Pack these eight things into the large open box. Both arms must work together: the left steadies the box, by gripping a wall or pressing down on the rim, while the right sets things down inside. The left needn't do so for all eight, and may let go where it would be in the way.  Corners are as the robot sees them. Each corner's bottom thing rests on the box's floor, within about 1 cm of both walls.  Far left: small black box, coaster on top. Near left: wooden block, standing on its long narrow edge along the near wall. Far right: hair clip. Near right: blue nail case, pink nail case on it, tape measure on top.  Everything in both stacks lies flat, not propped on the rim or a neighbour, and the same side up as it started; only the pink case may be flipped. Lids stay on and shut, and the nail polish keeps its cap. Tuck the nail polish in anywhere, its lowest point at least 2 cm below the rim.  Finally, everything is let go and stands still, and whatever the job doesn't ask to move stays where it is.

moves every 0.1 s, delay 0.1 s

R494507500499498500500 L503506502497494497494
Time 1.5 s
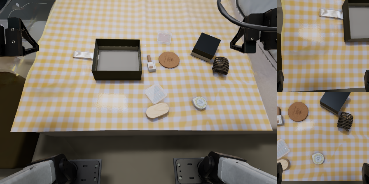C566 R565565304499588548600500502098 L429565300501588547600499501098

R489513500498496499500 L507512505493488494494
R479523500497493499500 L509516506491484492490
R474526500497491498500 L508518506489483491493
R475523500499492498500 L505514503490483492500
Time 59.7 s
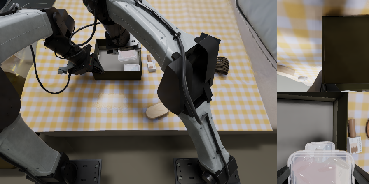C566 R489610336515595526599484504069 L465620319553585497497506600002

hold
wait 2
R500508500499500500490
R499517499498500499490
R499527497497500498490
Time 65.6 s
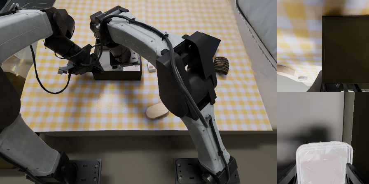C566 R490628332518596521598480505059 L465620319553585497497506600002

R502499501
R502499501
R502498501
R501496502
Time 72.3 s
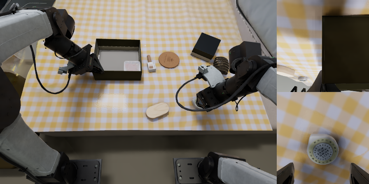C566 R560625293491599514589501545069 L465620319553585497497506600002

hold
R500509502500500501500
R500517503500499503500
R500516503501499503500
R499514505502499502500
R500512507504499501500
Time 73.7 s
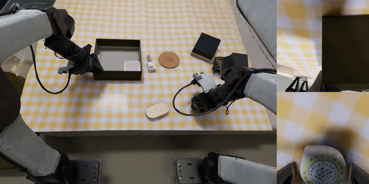C566 R560637293489598513589504546069 L465620319553585497497506600002

R499502504
R499501504
R500501504
R500501503
R500501504
R499501504
R499501504
R500501504
R500500504
R499499504
R499499505502500501471
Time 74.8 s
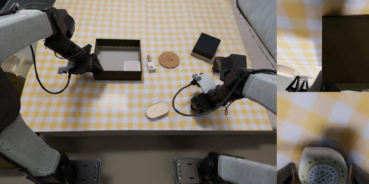C566 R560638293489598513589504546069 L465620319553585497497506600002

R499499505502500501471
R499499503501500501484
R499499503501500500490
R499499502501500500490
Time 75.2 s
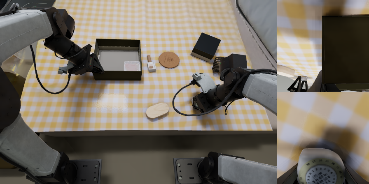C566 R560638294488598514589504546050 L465620319553585497497506600002

R499499502501500500490
R500488502
R500477502
R491462508501502500490
R482449514501503500490
R470452518501506499490
R466463515499509499490
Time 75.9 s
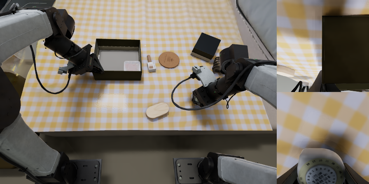C566 R554628299487598517588503547050 L465620319553585497497506600002

R467474511496511498490
R470479512496513497490
R472481516496514496490
R472481516497514495490
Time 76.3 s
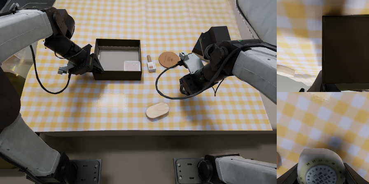C566 R541621304487598515590506543050 L465620319553585497497506600002

R472480518497514495490
R472479518498514495490
R473480518498514495490
R473480517498514495490
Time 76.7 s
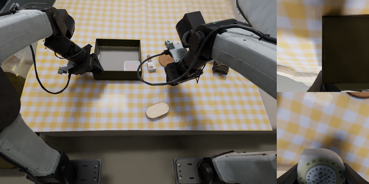C566 R529617311489598515594506535050 L465620319553585497497506600002

R473480517498514495490
R473481517498513494490
R473482517498513494490
R473483516497514494490
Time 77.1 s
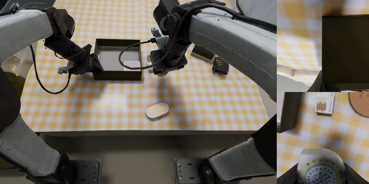C566 R516612319490599514596506527050 L465620319553585497497506600002

R474484515497514494490
R473488515497514493490
R473493515497513493490
R475496514497511493490
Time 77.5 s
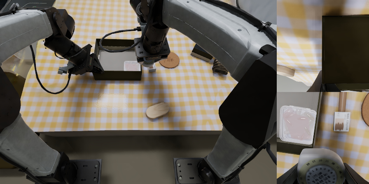C566 R504609326492599513598506517050 L465620319553585497497506600002

R488498506498509493490
R492500504498508493490
R494500503499507493490
R490500508500506494490
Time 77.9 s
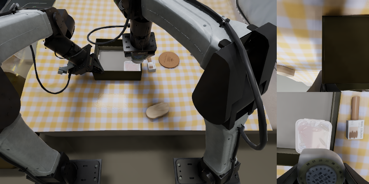C566 R497610330494599511599505511050 L465620319553585497497506600002

R492502505500505494490
R495502503499505494490
R498501502500505494490
R499500502500504494490
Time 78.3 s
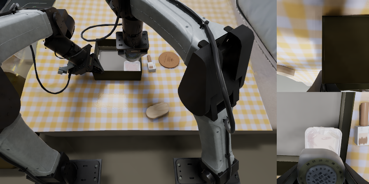C566 R492611332495599511600505508050 L465620319553585497497506600002

R499500502500504494490
R499500502500503494490
R499501502500503494490
R502501500500503494490
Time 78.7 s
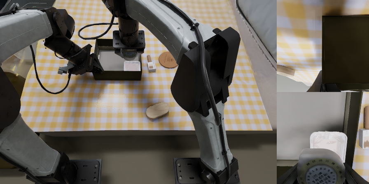C566 R490612334495599510600504506050 L465620319553585497497506600002

R504500499500503494490
R506498497501502494490
R506497498501502494490
R505497498501501495490
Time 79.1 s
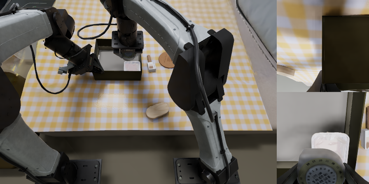C566 R489613334496599510600504505050 L465620319553585497497506600002

R506497498501501495490
R505498499501501495490
R504498500501501497490
R502499500
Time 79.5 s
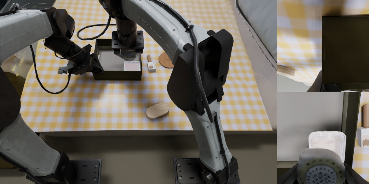C566 R490612333499599511600500504050 L465620319553585497497506600002

hold
hold
hold
hold
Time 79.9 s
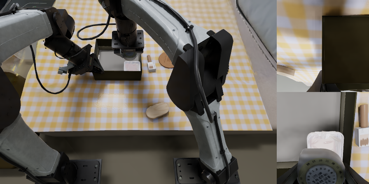C566 R491612333500599511600499503050 L465620319553585497497506600002

R499511498
R499519496499500499490
R499518496
R497512499
R496509502504500503490
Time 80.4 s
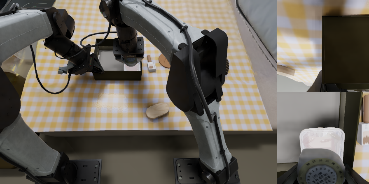C566 R491619331504600506600496504050 L465620319553585497497506600002

R498507501504500503490
R496499503505500504490
R495492504506500505490
R495489504507500505490
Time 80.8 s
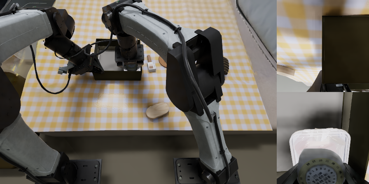C566 R492626329506600504600494504050 L465620319553585497497506600002

R495492503506500505490
R495494502506500505490
R496497502505499504490
R496498501504499504490
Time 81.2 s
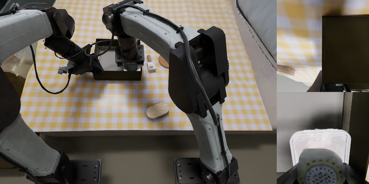C566 R492626329504600506600496503050 L465620319553585497497506600002

R496498501504499503490
R496498501503499503490
R496498501503499503490
R496498501503499503490
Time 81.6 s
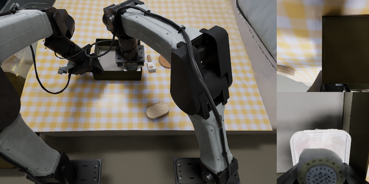C566 R492626329504600507600496503050 L465620319553585497497506600002

R496498501503499502490
R496498501502499502490
R496498501
R497498500
